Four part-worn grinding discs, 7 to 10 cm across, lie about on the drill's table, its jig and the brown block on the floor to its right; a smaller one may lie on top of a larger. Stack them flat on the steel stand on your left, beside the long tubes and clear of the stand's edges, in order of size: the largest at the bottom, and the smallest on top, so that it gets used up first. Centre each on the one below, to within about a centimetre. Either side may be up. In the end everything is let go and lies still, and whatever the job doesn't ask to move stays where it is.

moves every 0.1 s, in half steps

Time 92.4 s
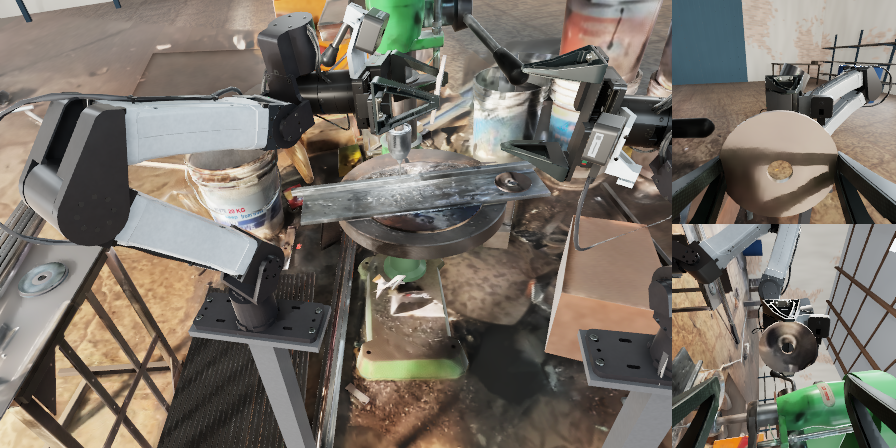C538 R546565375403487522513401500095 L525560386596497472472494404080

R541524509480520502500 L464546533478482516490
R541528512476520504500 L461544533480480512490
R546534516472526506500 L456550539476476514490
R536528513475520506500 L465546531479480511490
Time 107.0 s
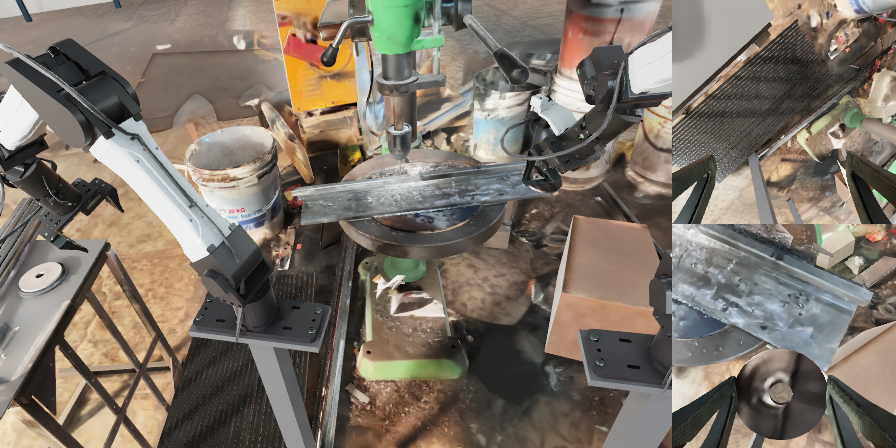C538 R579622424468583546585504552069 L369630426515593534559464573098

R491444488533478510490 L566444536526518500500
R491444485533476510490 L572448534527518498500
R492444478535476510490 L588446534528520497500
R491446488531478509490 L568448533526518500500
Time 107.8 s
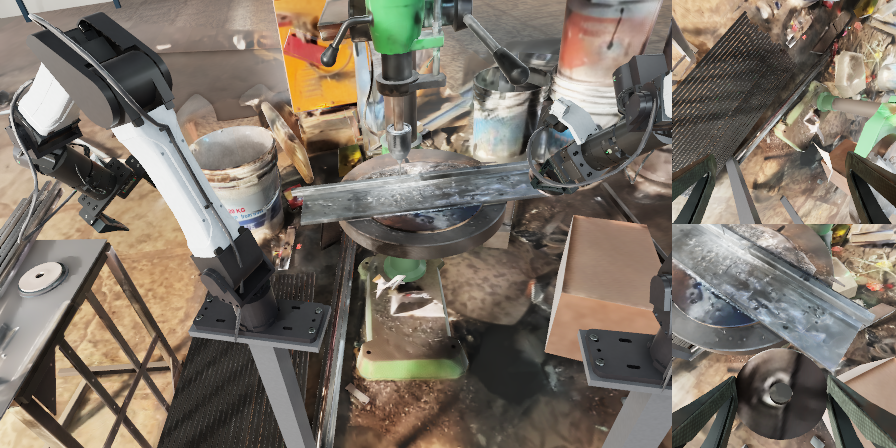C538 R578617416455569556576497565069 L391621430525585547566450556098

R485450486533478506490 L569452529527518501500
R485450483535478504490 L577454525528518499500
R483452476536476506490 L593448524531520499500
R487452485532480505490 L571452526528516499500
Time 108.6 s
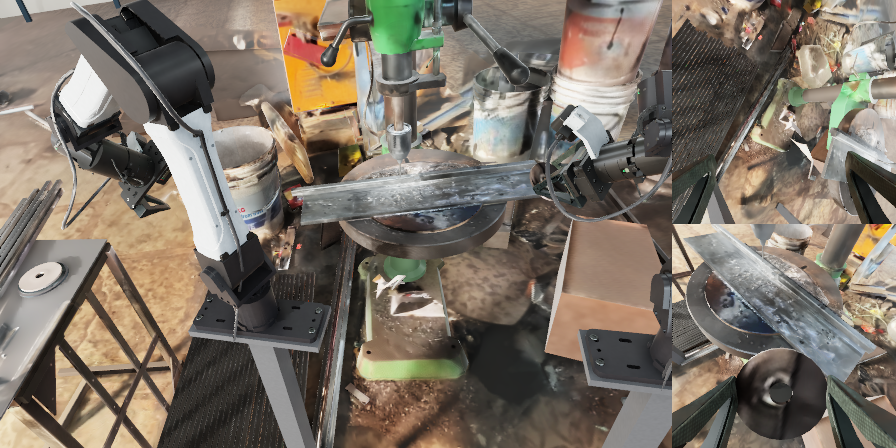C538 R574613409443554562565483574069 L414613433534573559571439535098

R482454481533478503490 L575454518530518498500
R480454480535478504490 L582456516531520499500
R479452476539476502490 L596452514534524496500
R482458481532480502490 L571456513528518497500
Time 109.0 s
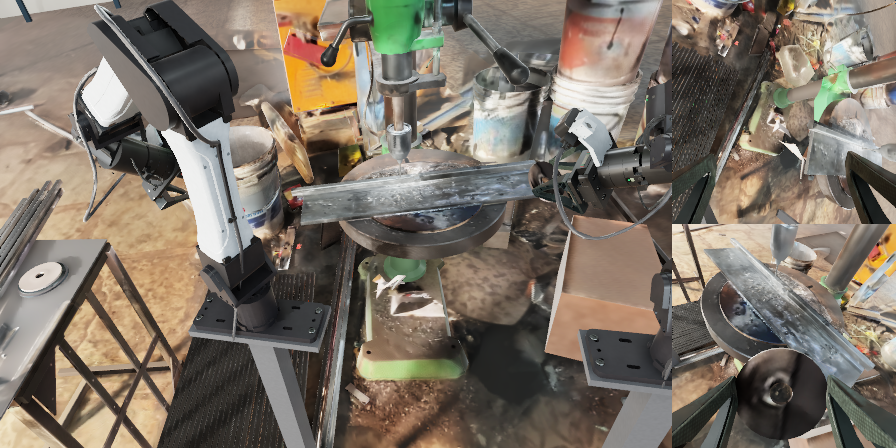C538 R572611405438546563559475577069 L425609434539566564574436521098

R480458480532480502490 L574456510528518497500
R479456476536478503490 L581456507531522496500
R477454471537476501490 L593452504532524495500
R475452467540474501490 L596448501533526493500
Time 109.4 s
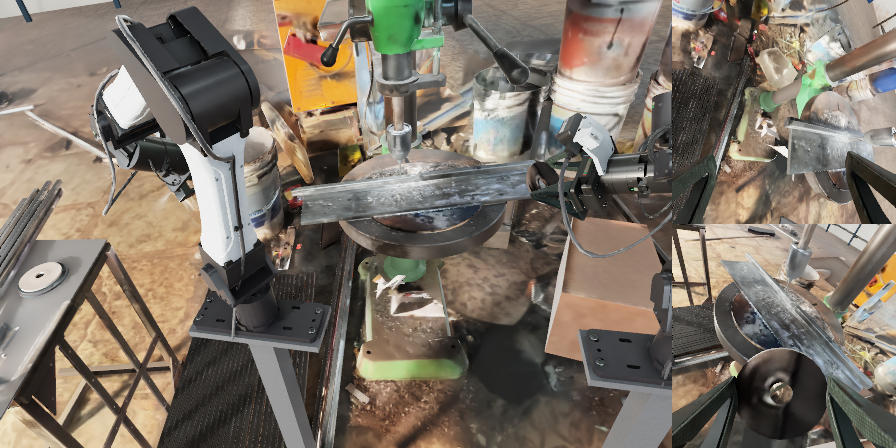C538 R569608402432538563553465577069 L436605434545558568576435505098

R472450468541472499490 L598448498533526490500
R473452469538474500490 L591452498531526489500
R473454466540474501490 L590452492530526488500
R470452464541472499490 L594452487528528487500
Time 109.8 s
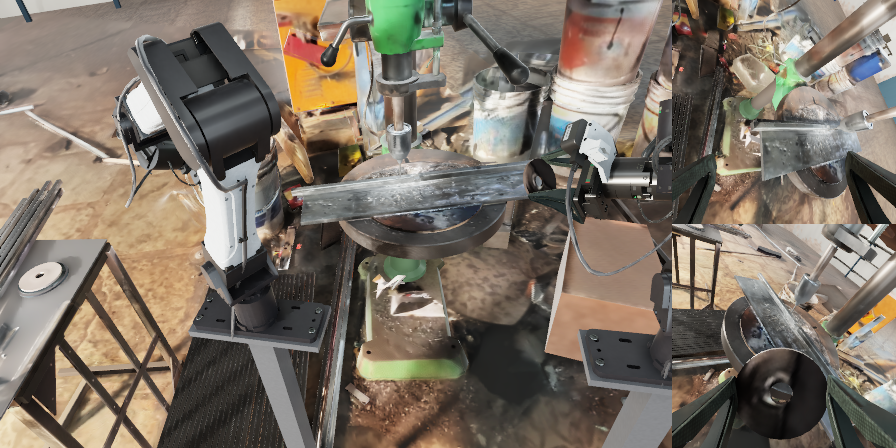C538 R566605397426528561545453576069 L448600433554547570575435486098

R472458465537474498490 L585456485525526487500
R470454464540474498490 L586454481525530487500
R467454461542472498490 L590456476525532487500
R469458465535474497490 L579460478523528487500
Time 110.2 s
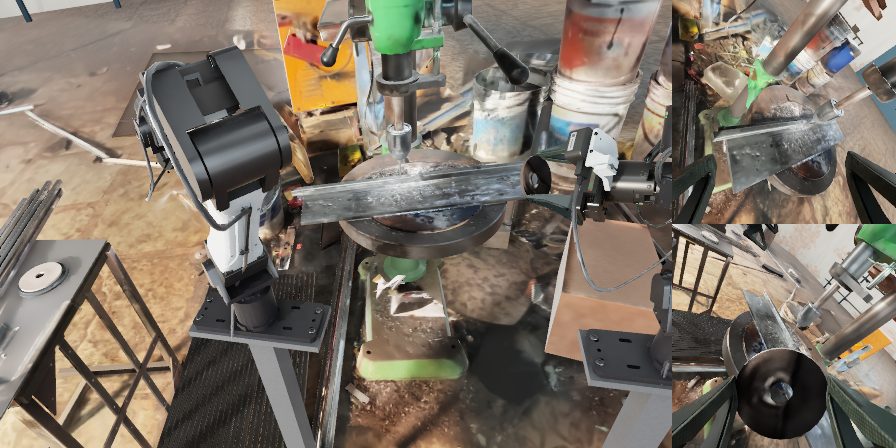C538 R562601393421519558537440571069 L460595431564537567571438467098

R468458463535472497490 L579458473521530486500
R467454461541472496490 L583458469521534486500
R472458465535476497490 L572464470518530486500
R470458464535474497490 L571464464518532486500
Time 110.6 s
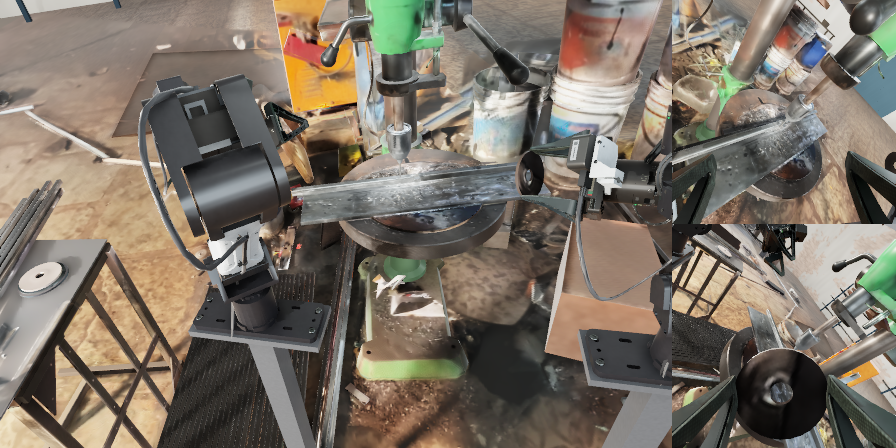C538 R558596388415512552529428563069 L471590428574527561563442449098

R468454463539472495490 L576462458518536486500
R473460466534476496490 L564468464514532488500
R474456465537476496490 L566466458514534488500
R470450464541476496490 L571466454516538490500
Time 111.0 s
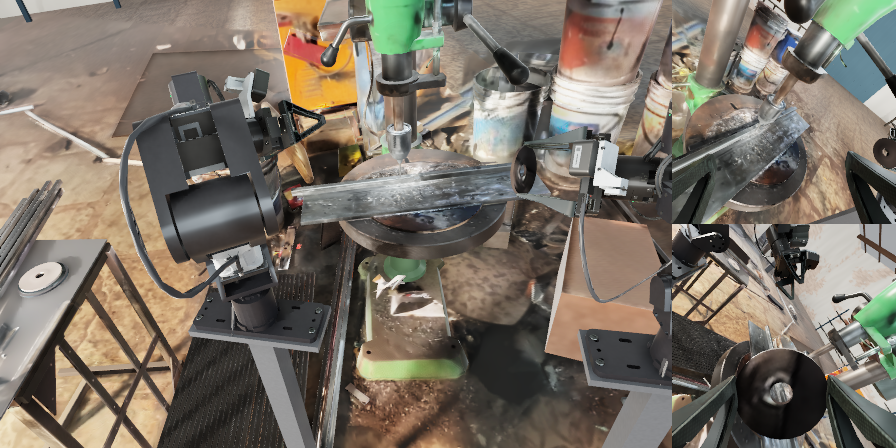C538 R554591384410506544521418554069 L480586424584519552553447434098

R476458469535480497490 L559470457510532490500
R475456467535478497490 L557470453510534490500
R472450468539476495490 L564468448515538491500
R466434466548474497490 L574462438520546490500
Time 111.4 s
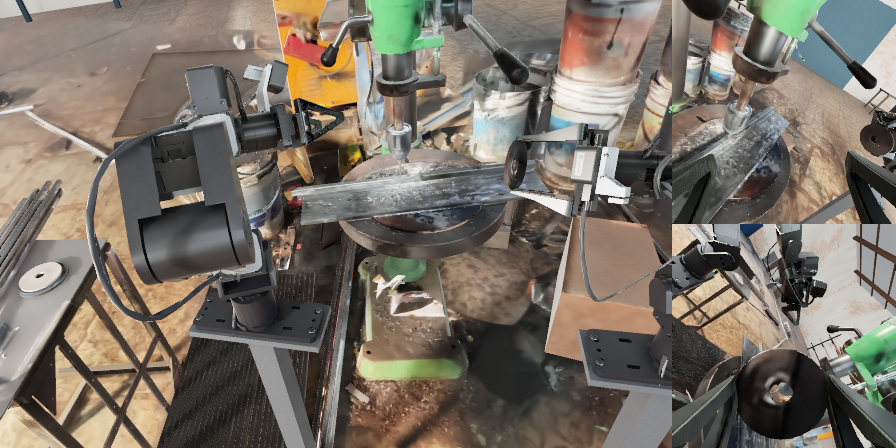C538 R549586380406501534515410542069 L489581418592512538539456419098

R465422467552474498490 L573462433517546491500
R463414473553476501490 L570464430513546490500
R463408479553476501490 L566464429515546491500
R462402483553478504490 L562466427512546491500
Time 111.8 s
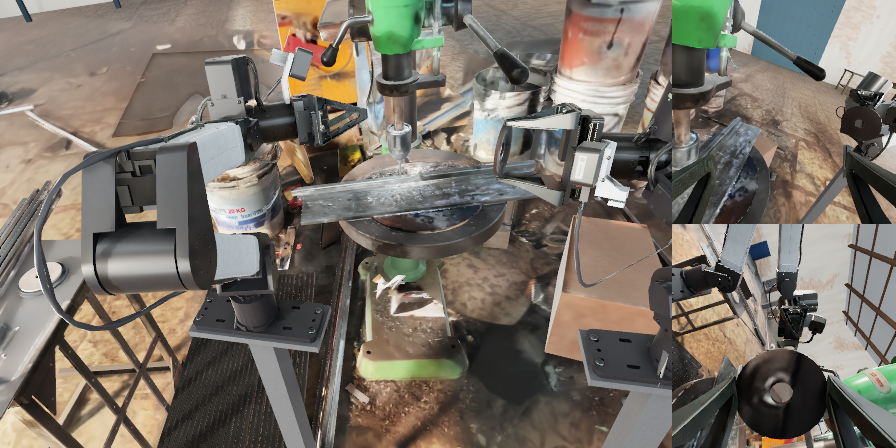C538 R543577375402494520510403521069 L501574409599505516517469406098

R461400485553478506490 L560468427511546493500
R451404492551482507490 L557468428511544493500
R442412503543486506490 L554468428513544493500
R461428508535496507490 L535478449507530495500
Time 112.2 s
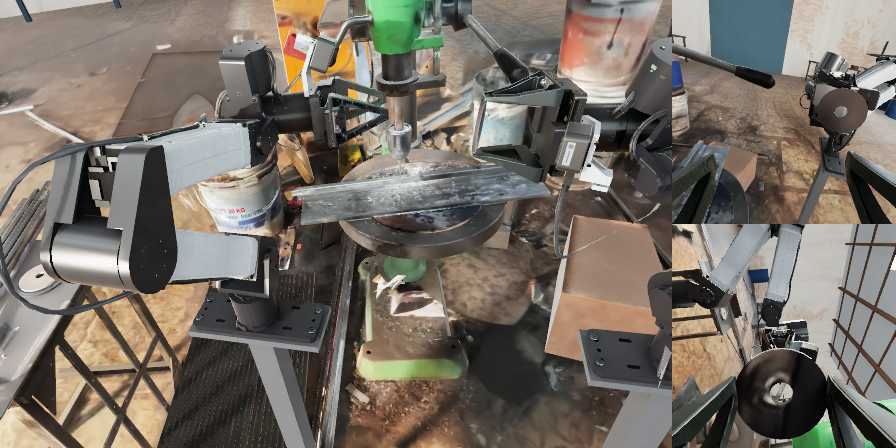C538 R534567373401490504511401505069 L510568398600500493493481402098

R483446512528504507490 L534476450507530495500
R498460509521506506490 L538468441512534491500
R502458504518504506490 L531472451509528492500
R502458501516504505490 L530472452506524492500
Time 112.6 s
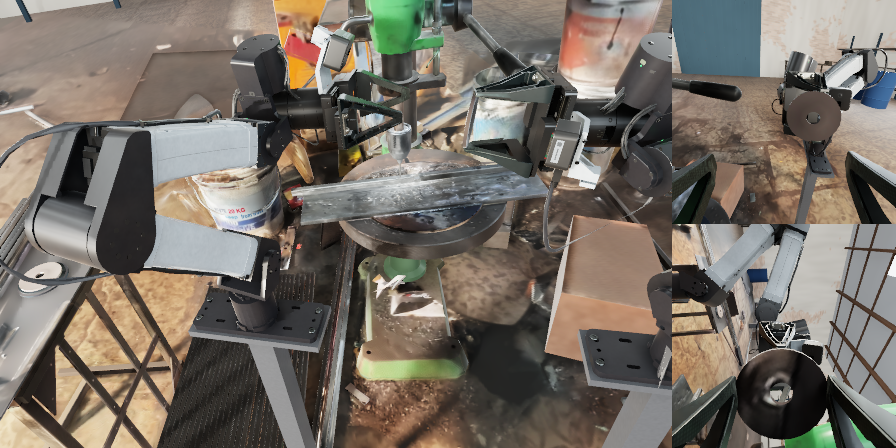C538 R532566374401489504511401501069 L515565391597497477477489403098

R502460501516504505490 L531472453507524495500
R502468501512504504490 L534470450508524493500
R501480498508502503490 L525468469511516493500
R501488498 L526466477512508491500
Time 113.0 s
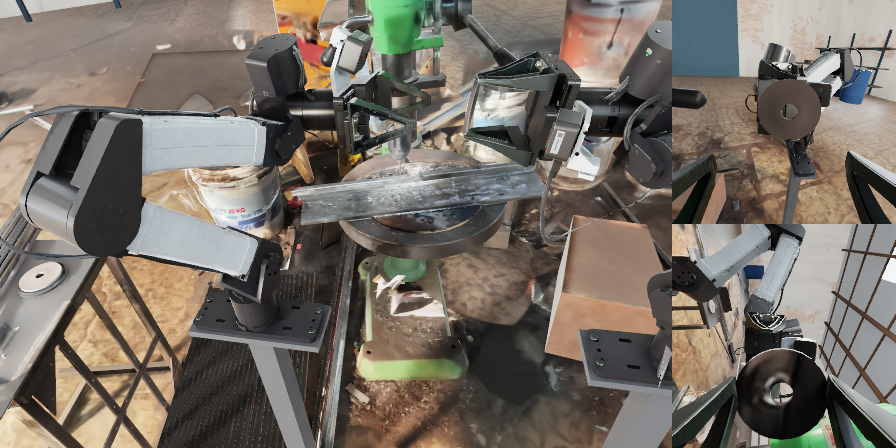C538 R533562375401487505513401496069 L520565384594497465465490407098

R500494500 L526468480512506491500
R500496500 L526470483512504491500
L523472487509502492500
L520472490509500492500
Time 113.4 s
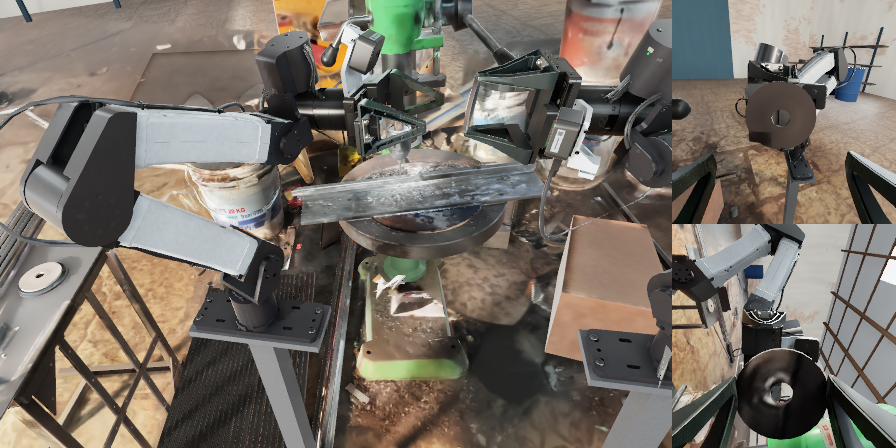C538 R533561375401487505513401495069 L523565381592496462462492408098

L520472490509500492500
L520470490509502492500
L519470489509502492500
L515472491509500492500
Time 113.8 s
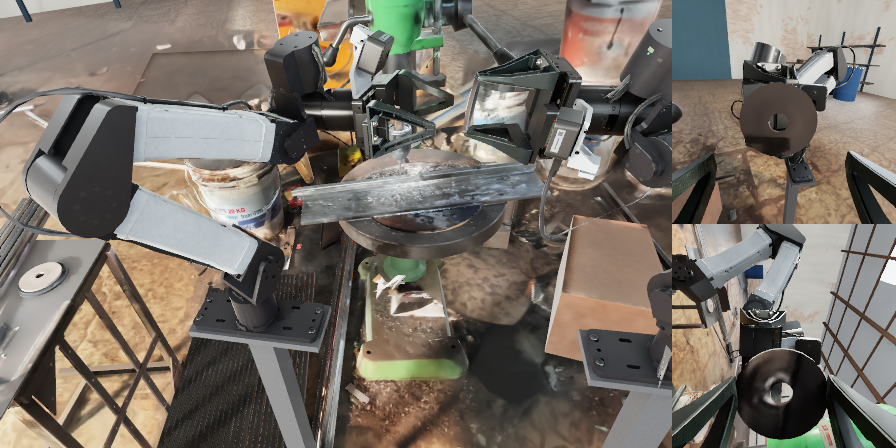C538 R533561375401487505513401495069 L525565380592496460460493409098

L511470493509500492500
L507472498508500493500
L507472498508500493500
L505472497508500493500
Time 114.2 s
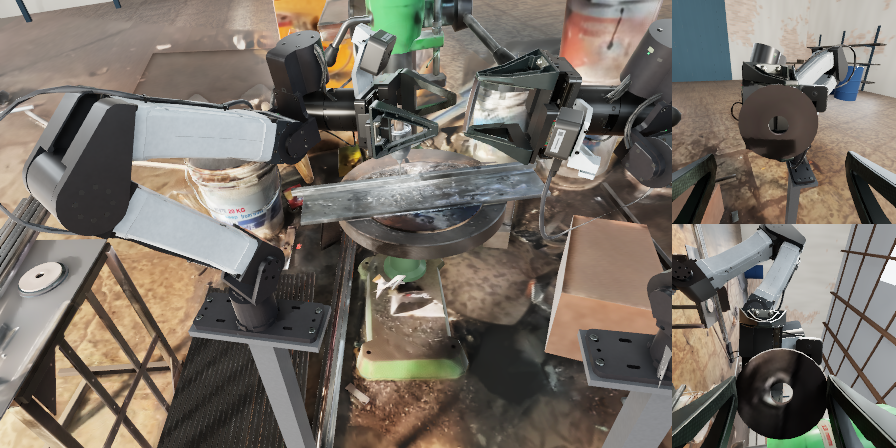C538 R533561375401487505513401495069 L526564379592496461460495408098

L504472495508500493500
L502480497505500497500
L501488498
L500492497
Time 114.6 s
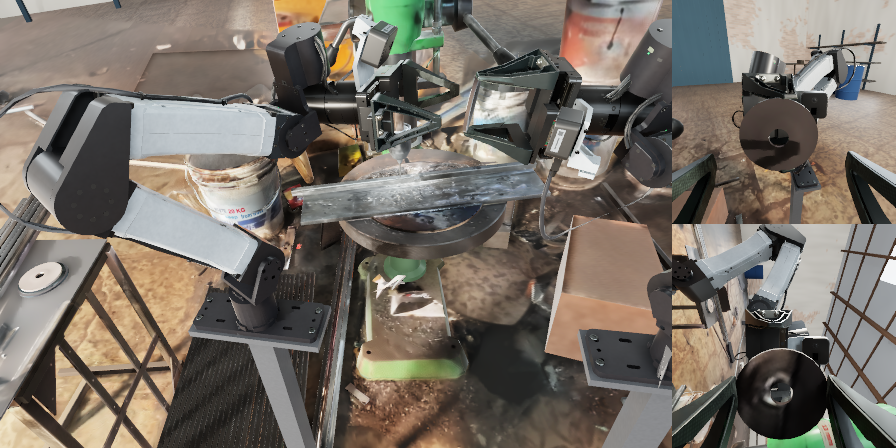C538 R533561375401487505513401495069 L527562379592495461460497408098

L498494499
hold
hold
hold
hold
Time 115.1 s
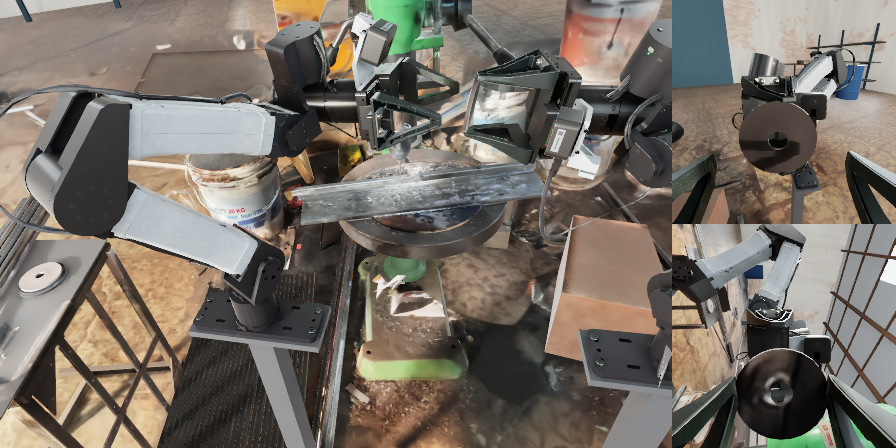C538 R533561375401487505513401495069 L527561379592495461460498408098

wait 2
L511498496
L521496493
L525494494
L526502500
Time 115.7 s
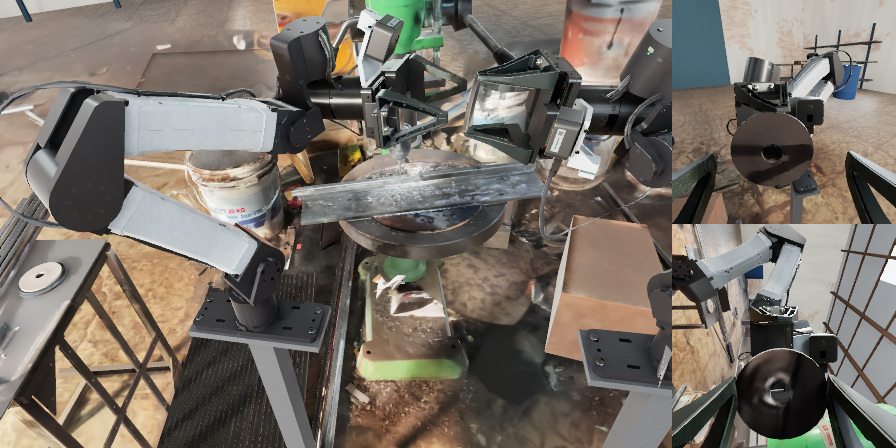C538 R533561375401487505513401495069 L529560377591495459459499409098

L523506503
L523508503
L523508503
L523508500
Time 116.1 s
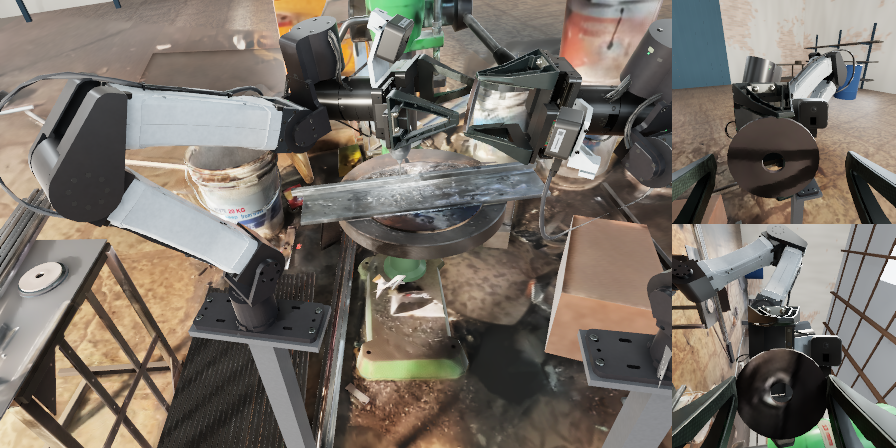C538 R533561375401487505513401495069 L532560376591495459459499409098

L523508500
L516506502
L511506506
L508506506
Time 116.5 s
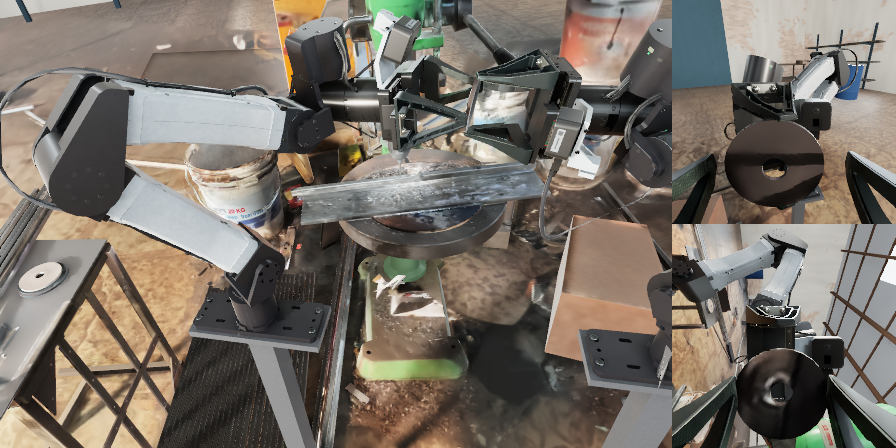C538 R533561375401487505513401495069 L533560376591495460460499408098

L508506503
L508506503
L505504504
hold
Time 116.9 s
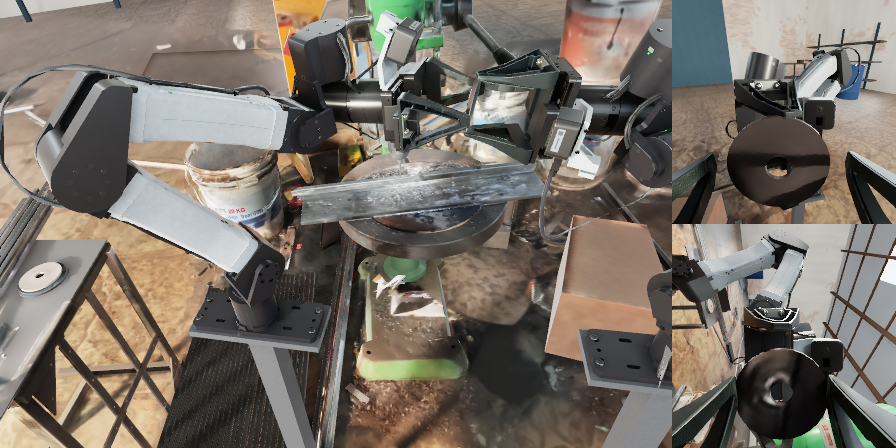C538 R533561375401487505513401495069 L534561377592496460460498408098

hold
hold
hold
L500500500501500498460
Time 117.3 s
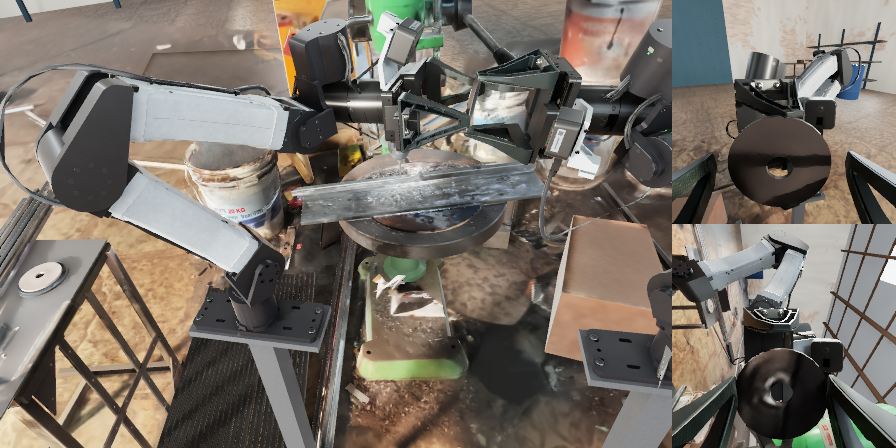C538 R533561375401487505513401495069 L534561377592495460460498408088

L500500500500500500460
L500502500500500500477
L500502500500500500486
L500502500499500502486
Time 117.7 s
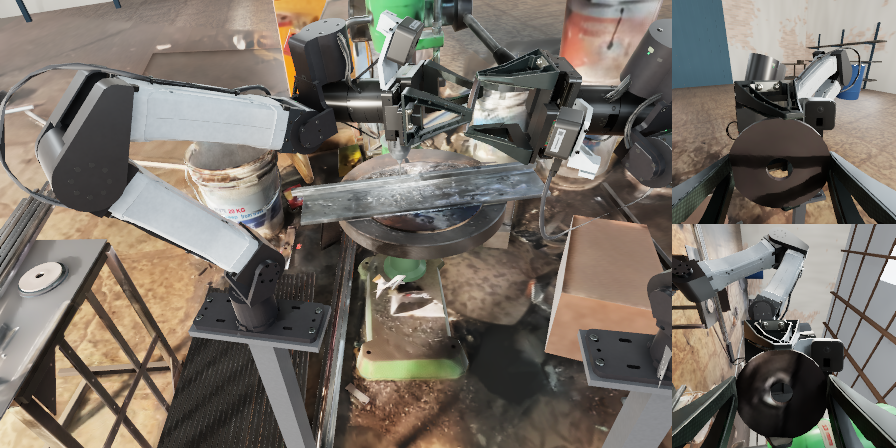C538 R533561375401487505513401495069 L534561377592495460460498408070

L500502500499500502486
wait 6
R500500500500500500530
R500500500500500500530
R500500500500500500519
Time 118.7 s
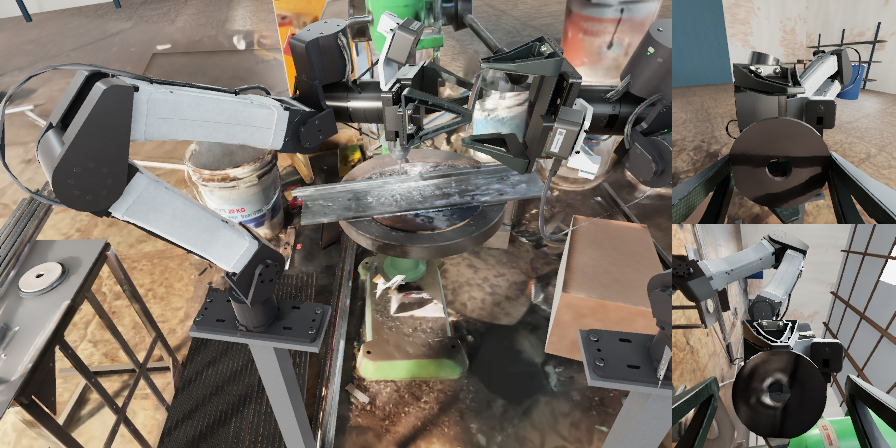C538 R533561375401487505513401495097 L534561377592496460460498408070

hold
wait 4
R509502495 L486496505
R520504490 L471494511
R540508481 L452500526496494502490
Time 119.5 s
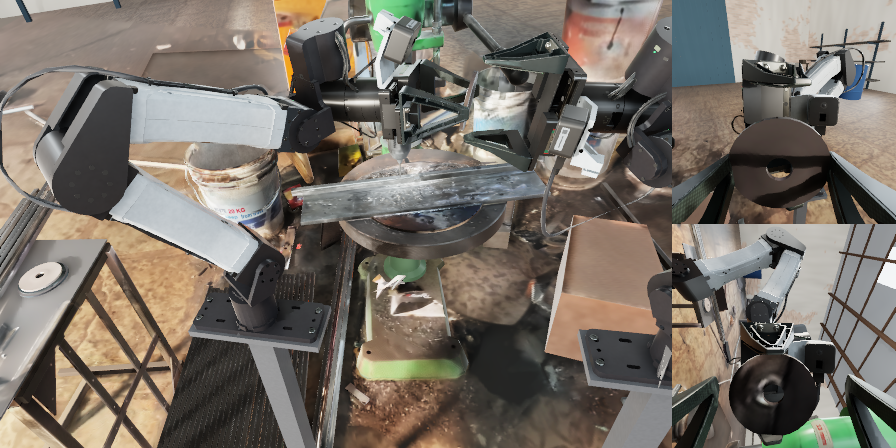C538 R534559374401485506515401491097 L532560379593495463463499407070

R554520474 L435510538491488505490
R541532476488496496500 L449518523488494509490
R520538485481492492500 L455540525479490514490
R506532492479494494500 L456554537474484517490
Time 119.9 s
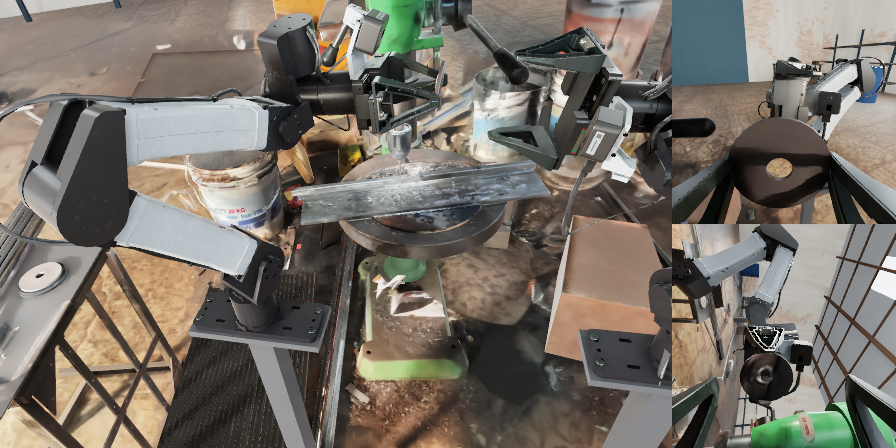C538 R540558371401484505515402487097 L525560386596496472472495404070

R502530497484496495500 L463550532478484516490
R503526500488498496500 L460548532478482516490
R504526501490500497500 L454552540475478516490
R503520502491500498500 L464544530481482511490
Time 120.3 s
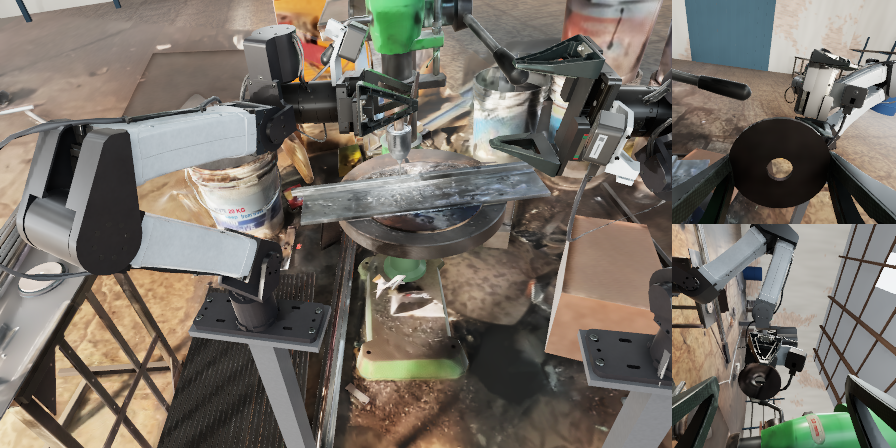C538 R540561370401486504514401492097 L518565394599502487488481403070

R502512501 L462546529483482509490
R500504500 L454552535479476511490
L444558545475468513490
L443556544476468511490
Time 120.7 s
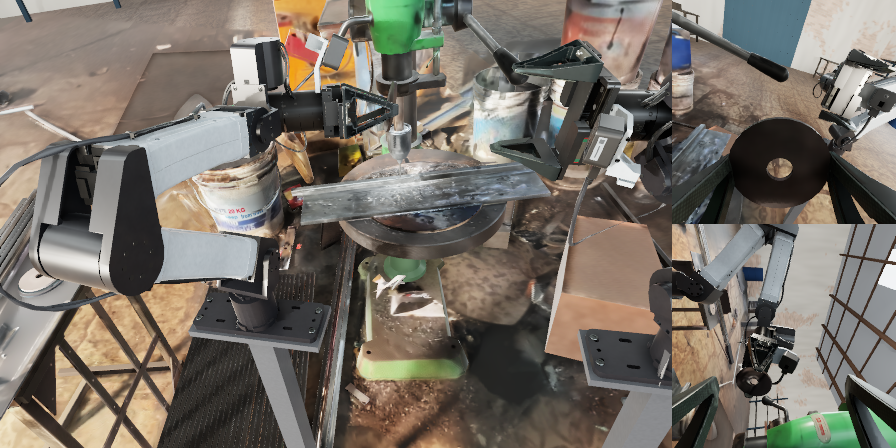C538 R540562370401486504513401494097 L511571402600508504507468406070

L442554541478468508490
L442554541478468508490
L441556540477468507490
L441554540477466507490
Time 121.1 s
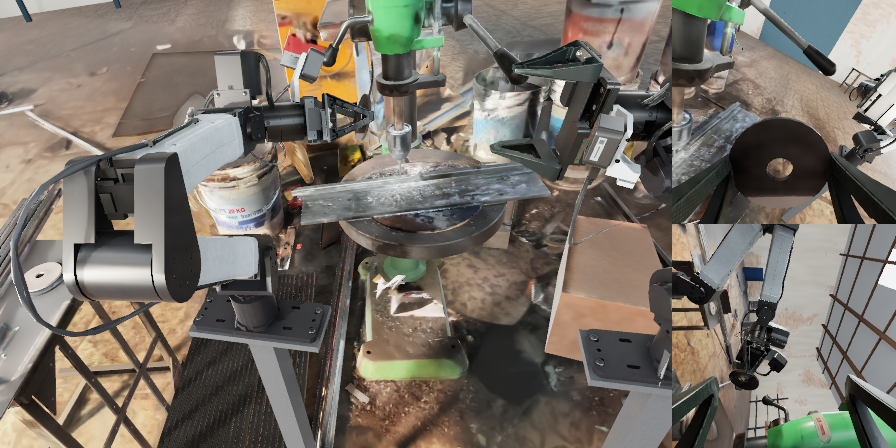C538 R540562370401486504513401494097 L501578410596515524528455415070

L439550539479466507490
L436550539479464507490
L434548539479464507490
L432544538478464508490
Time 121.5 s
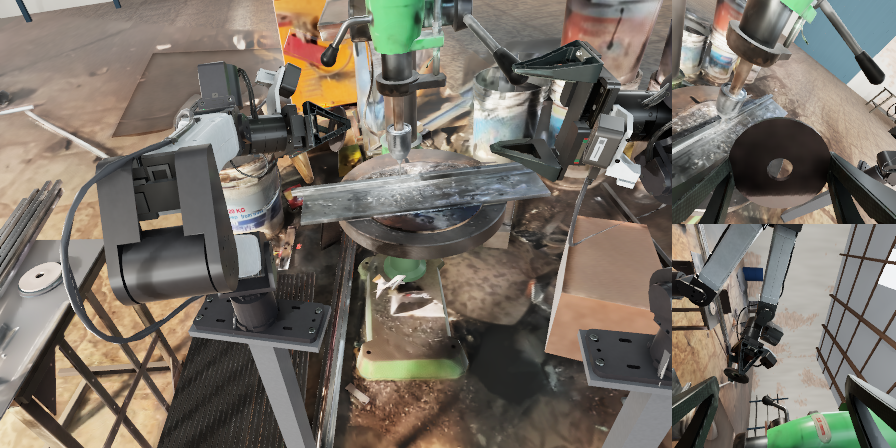C538 R540562370401486504513401494097 L490585417588524541547445431070

L429540538478464508490
L426532539483464509490
L449514526494478508490
L449516523492478507490
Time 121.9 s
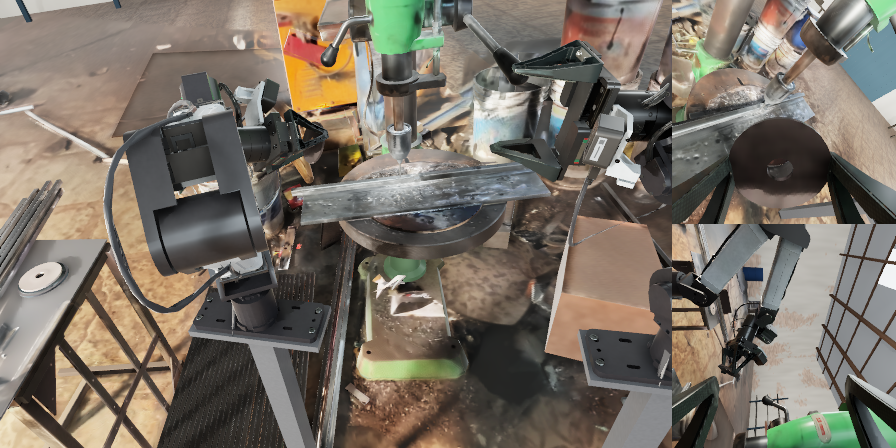C538 R540562370401486504513401494097 L479592422578534553561439450070

L440518524489476507490
L451514520491480505490
L447516519489480507490
L437518519485476506490
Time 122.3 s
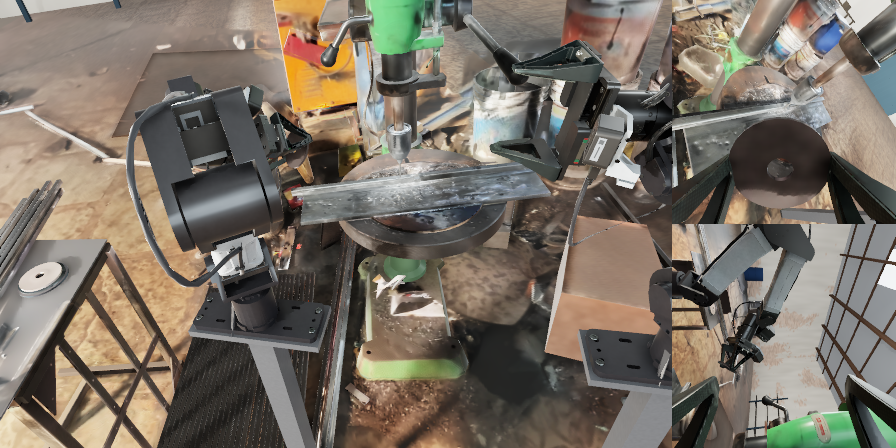C538 R540562370401486504513401494097 L471596426569542559569437465070

L444516517488480506490
L439518516488480506490
L432520515485478506490
L440518514488480506490
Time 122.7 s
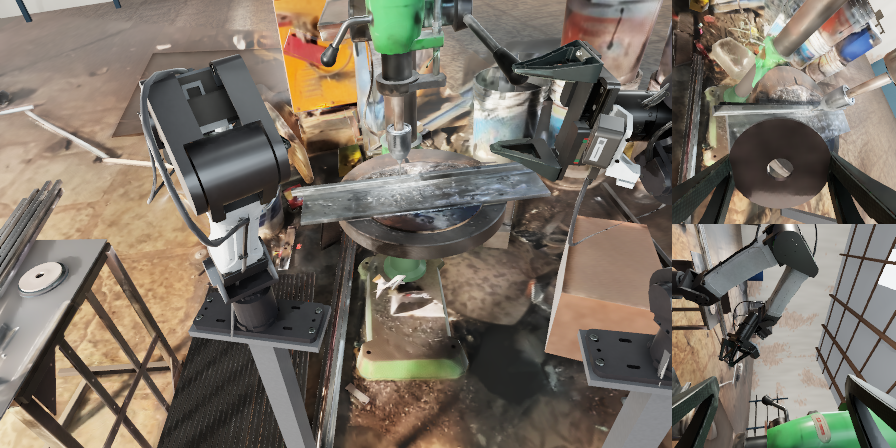C538 R540562370401486504513401494097 L460600428559551563575436482070

L437520512487480507490
L430520508483478505490
L434520509485478503490
L431522507485480506490
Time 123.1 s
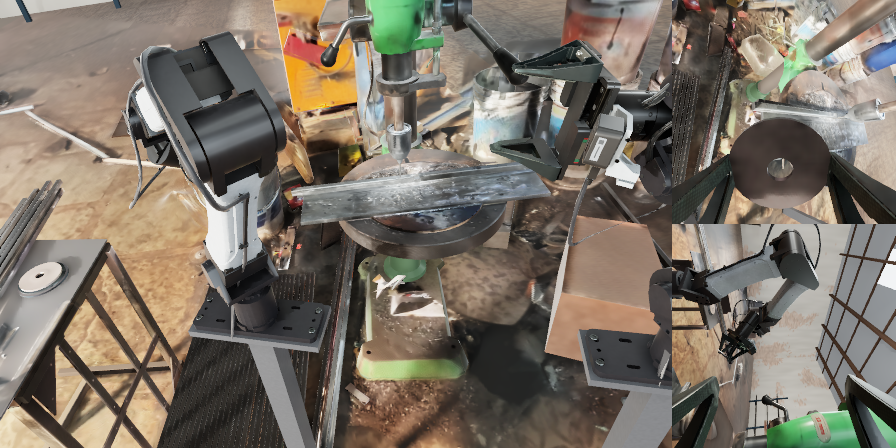C538 R540562370401486504513401494097 L449604430549560564578438498070

L426522503483478505490
L426522503483480505490
L426524500482480504490
L423526498479480504490
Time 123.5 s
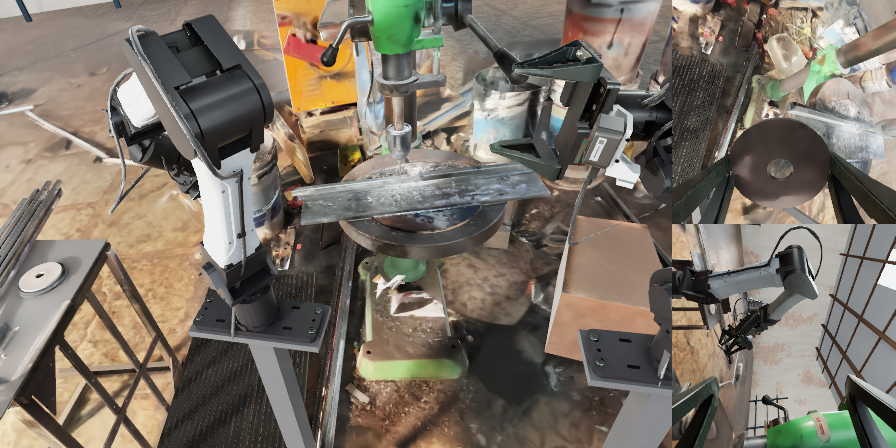C538 R540562370401486504513401494097 L437608431540568562579440515070

L420524498481478505490
L417526496481478505490
L417526493480478502490
L415530492480478502490
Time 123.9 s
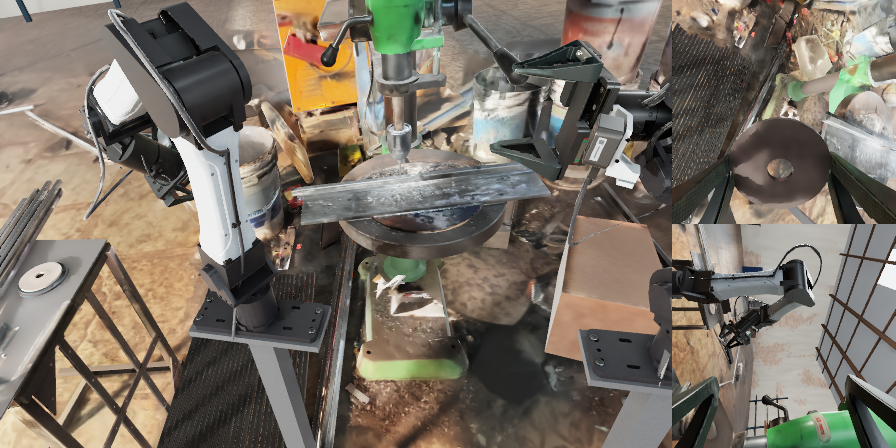C538 R540562370401486504513401494097 L424613430530576557578446531070

L442520493486486502490
L443520491486486502490
L433520491486482502490
L417528489483478502490
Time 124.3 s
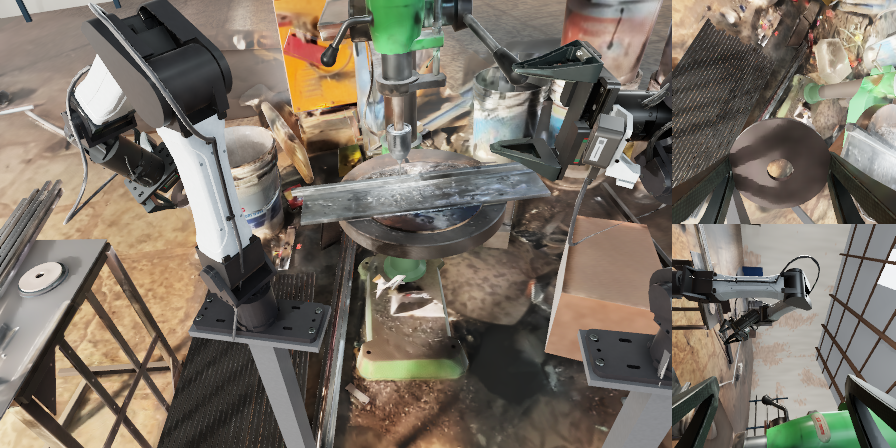C538 R540562370401486504513401494097 L413616430524582552576451542070

L439522490487482500490
L437522489486482499490
L429522490484480500490
L416528487482476501490
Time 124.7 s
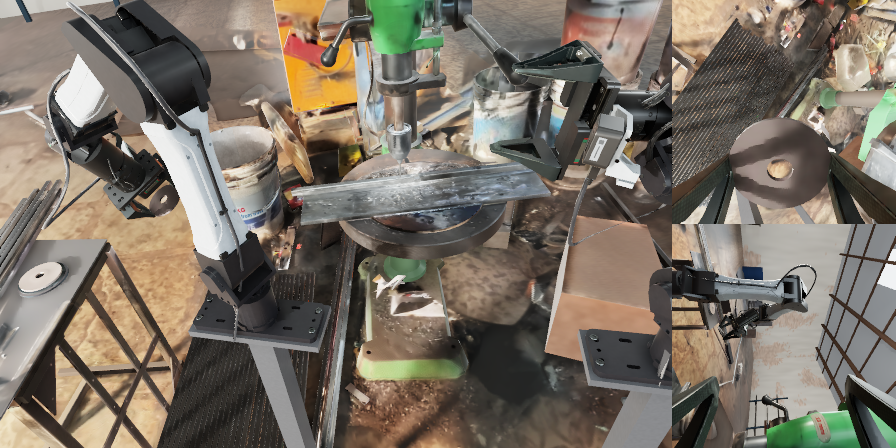C538 R540562370401486504513401494097 L401619429517586547574457552070

L440524486486480499490
L440524483486480499490
L432524483484478500490
L418530481483474502490
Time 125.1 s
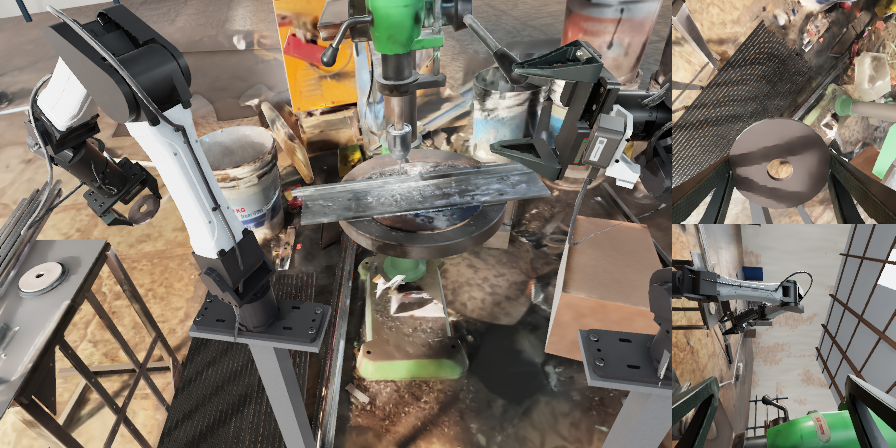C538 R540562370401486504513401494097 L390623427511590541570464561070

L440526483487478500490
L441526482487478500490
L430526483486478502490
L415530482485474503490
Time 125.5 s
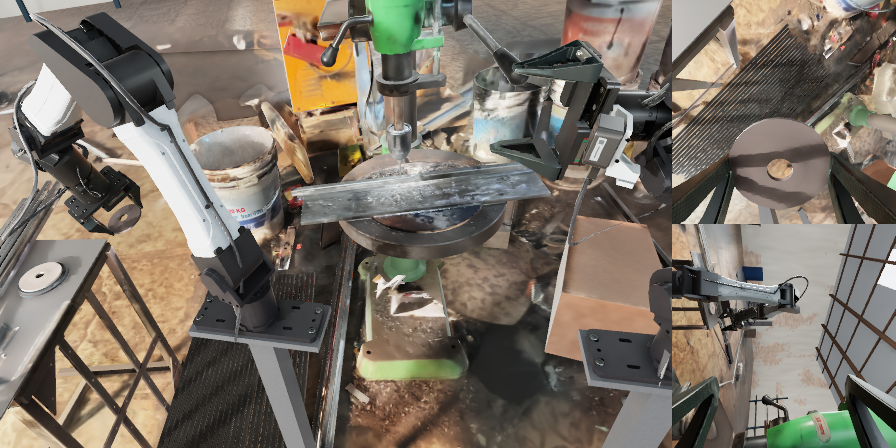C538 R540562370401486504513401494097 L379626426505594535566471569070

L436526481487478500490
L439528477487478500490
L430528478486476502490
L420532475483474505490
